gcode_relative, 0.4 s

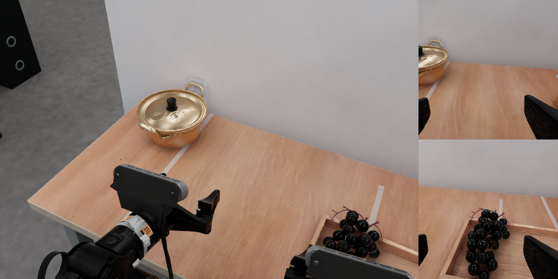R 177 -121 135, 93 14 -35, 15 -99 1, 100. L 183 155 140, 97 0 -26, 3 -99 11, 100. Camera -193 -101 651, 65 37 -66, 49 -87 0

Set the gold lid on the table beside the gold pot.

T2 G91 G1 X13.5 Y12.1 Z32.7 A0.8 B6.8 C3.3 S59.5
